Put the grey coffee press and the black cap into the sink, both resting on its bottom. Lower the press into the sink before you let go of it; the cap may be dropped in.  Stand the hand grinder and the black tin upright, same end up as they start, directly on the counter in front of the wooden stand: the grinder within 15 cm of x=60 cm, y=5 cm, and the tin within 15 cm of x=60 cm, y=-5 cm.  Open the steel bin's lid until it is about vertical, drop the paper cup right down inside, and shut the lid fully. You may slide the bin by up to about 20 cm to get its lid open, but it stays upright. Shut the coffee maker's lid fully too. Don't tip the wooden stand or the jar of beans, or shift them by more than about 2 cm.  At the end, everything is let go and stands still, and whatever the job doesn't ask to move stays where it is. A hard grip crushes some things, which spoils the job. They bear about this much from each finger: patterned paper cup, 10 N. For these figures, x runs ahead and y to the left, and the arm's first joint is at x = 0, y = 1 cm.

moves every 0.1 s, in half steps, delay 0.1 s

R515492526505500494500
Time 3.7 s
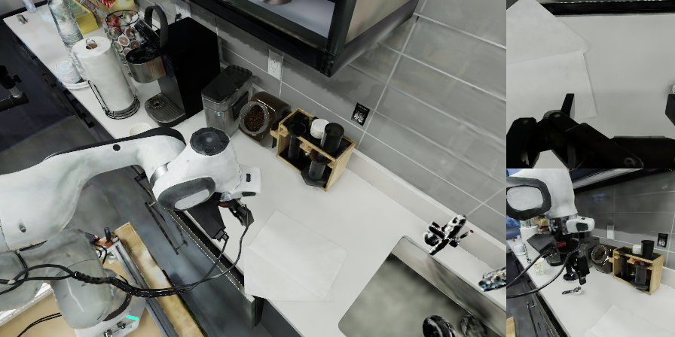C554 R483686344507599508431499573088e374601281

R531486552509498491500
R544480575514498485500
R551476588516498486500
R554474592516500486500
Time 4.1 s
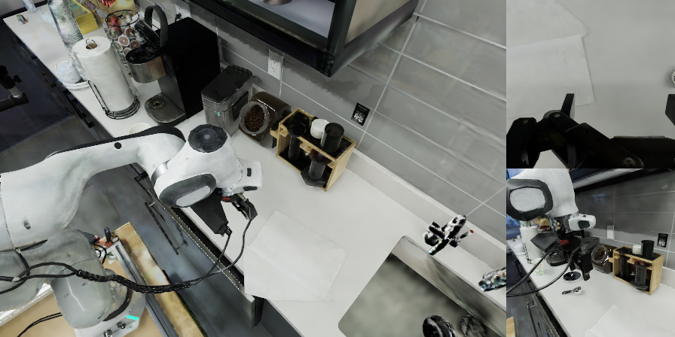C554 R487684349512598512430500572088e376600282

R556472593518500486500
R558472595518500486500
R558472595518500486500
R558472595516502486500
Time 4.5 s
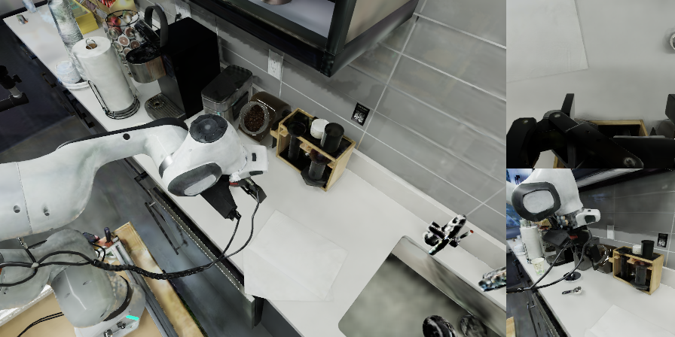C554 R494681362520596521429500570088e381599285

R543478569511502491500
R543478569511502491500
R546476573515502490500
R553472586517500488500
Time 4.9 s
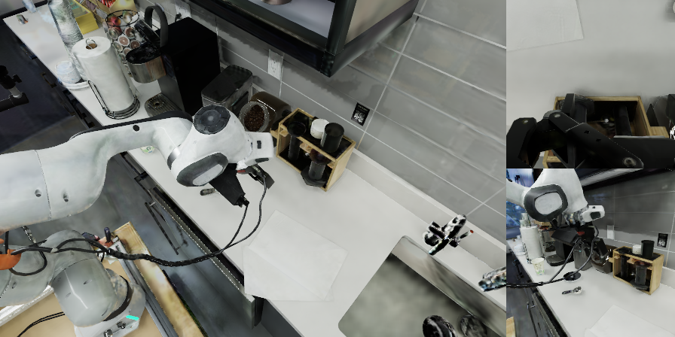C554 R500678372526593527429500570088e386598289

R556472593518500486500
R558472595518500486500
R560472595516498486500
R545480569511500489500
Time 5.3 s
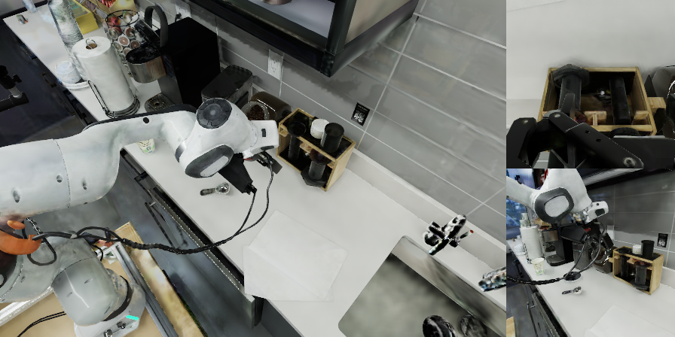C554 R507674384533588535428500570088e391597294

R547478571511498489500
R548474576513498487500
R551472582515498488500
R543478567513498489500
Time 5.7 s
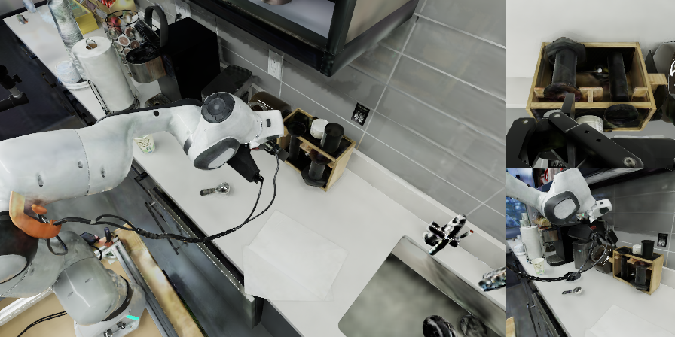C554 R512672392538584539428500570088e395597298

R540482561511498491500
R537482552509496491500
R535482550507496491500
R531482546507496491500
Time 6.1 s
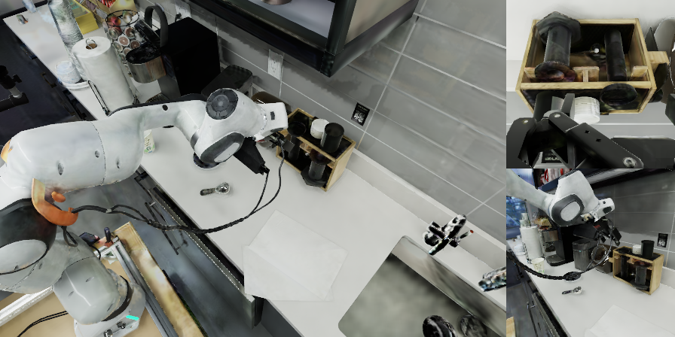C554 R517669402542579544428499570088e400598303

R528484539507496493500
R522486535505496492500
R521486530505496492500
R519486528505496494500
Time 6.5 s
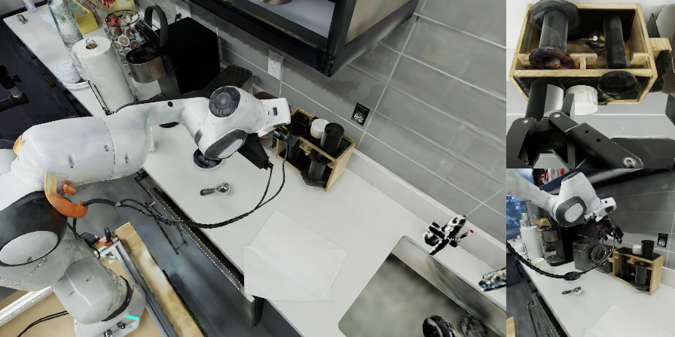C554 R520668406544577546428499569088e402598306

R519488528505496494500
R519488526505496494500
R516490522503496494500
R512490517
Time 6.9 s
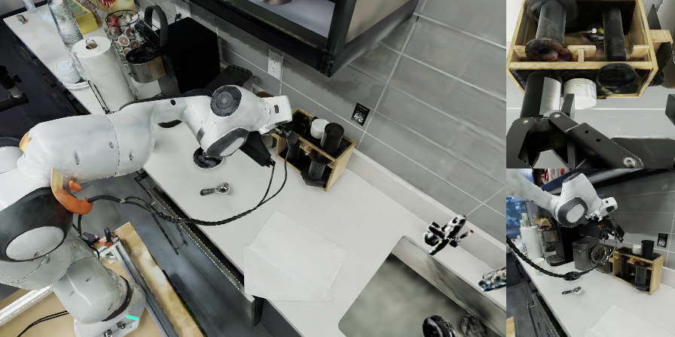C554 R522667408545576548428499569088e403599307

R509490513
R509490511
R507492511
R507492511
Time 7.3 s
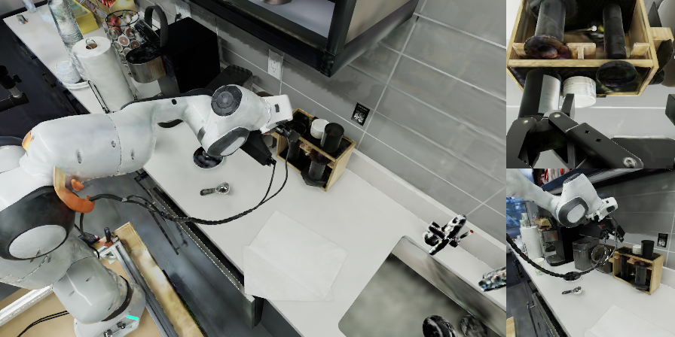C554 R522667409545575548428500569088e404599308

R507494509
R505496507
R504498504
hold
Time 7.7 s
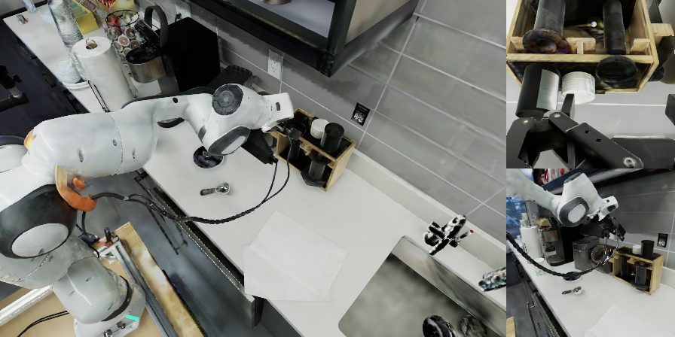C554 R523666410546574549427500568088e404599309

hold
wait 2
R510520517
R522540537
R532558556
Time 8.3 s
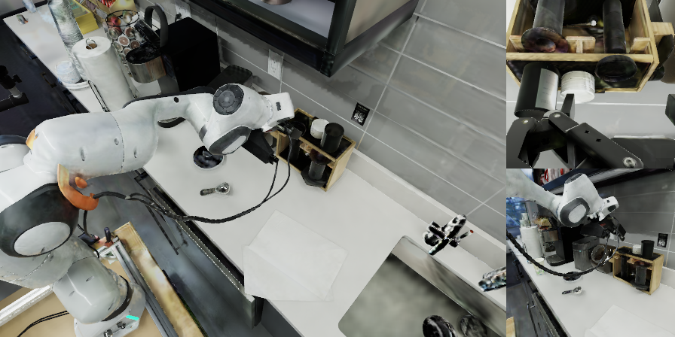C554 R523667411546574549427500568088e405599310

R531548548
R537550552
R540550555
R542552559
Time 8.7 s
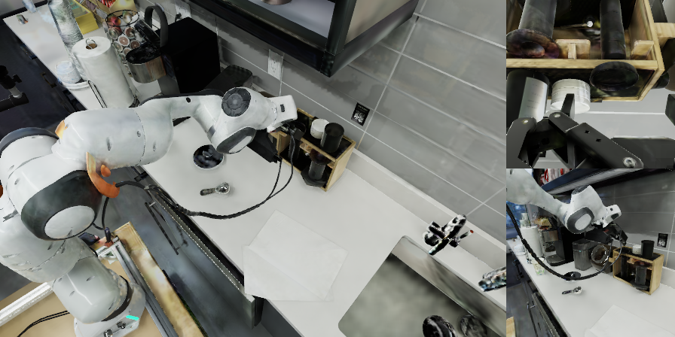C554 R527675418545575549427500568088e411602317

R544558559
R544556555
R536540540
R533534532
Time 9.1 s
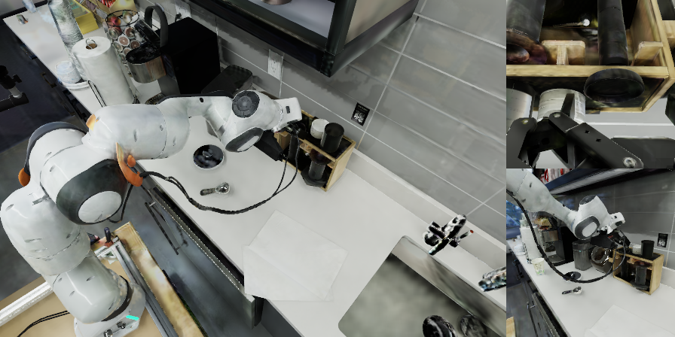C554 R532684426545575549427500568088e417606325

R529526525
R524518519
R517508512
R513502505
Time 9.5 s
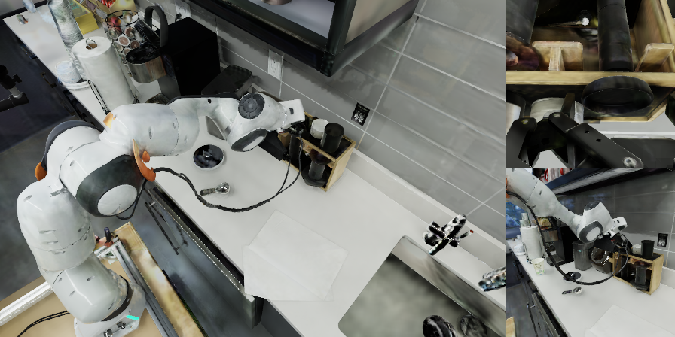C554 R535689430545575549427500568088e421610330

R508496501
R506496499
R504496496502500500460
R504498496502500500460
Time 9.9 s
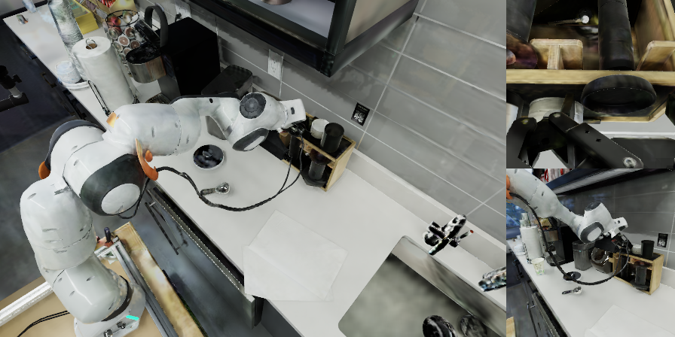C554 R536689431546574549427500568087e422610331

R504498496500500500460
R502498496500500500460
R500498498500500500460
R500500500500500500460
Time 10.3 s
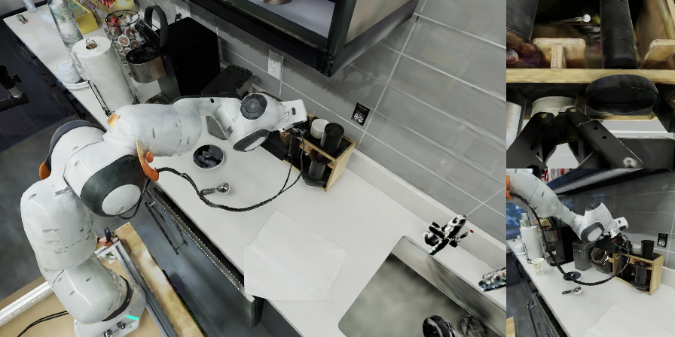C554 R537689430546574549427500568068e422611330

R500500500500500500460
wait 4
R500486500
R500474500
R498464500
R496458498
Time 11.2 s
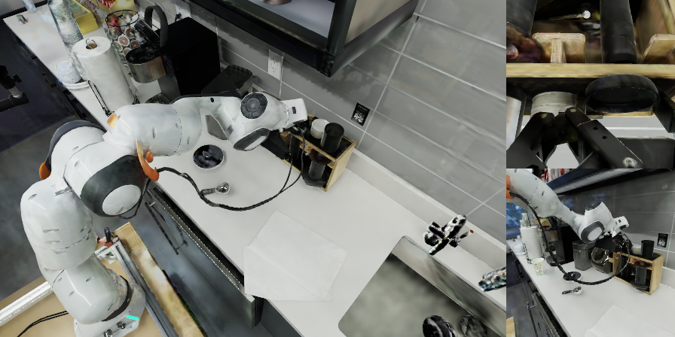C554 R537687431546573550427500568068e422610330

R493468493
R491480489
R491492487495502506490
R491498487495502506490
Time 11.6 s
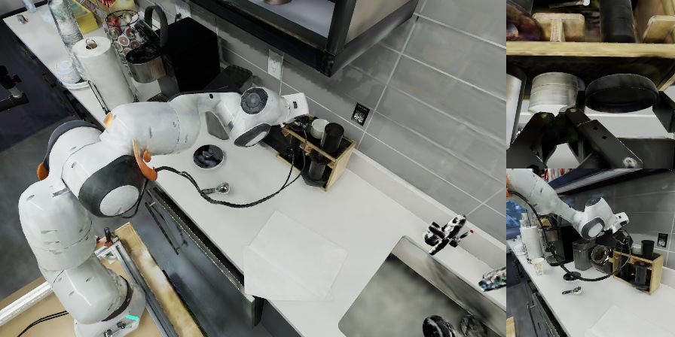C554 R538683432546573551426500567068e422610330

R491498489496502504490
R491498489
R491498491
R490498495
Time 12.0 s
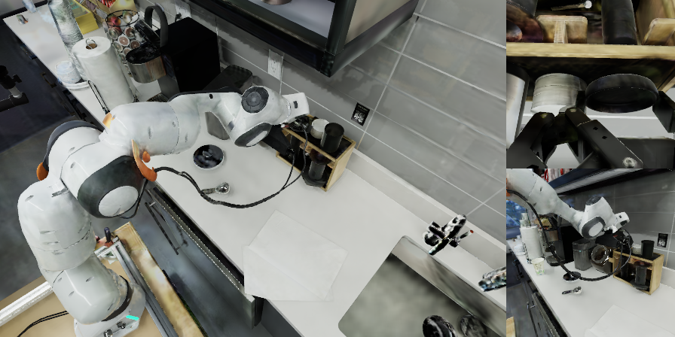C554 R538683431546574550426501567068e422610329

R490500497
R492502497
R494504497
R496504496
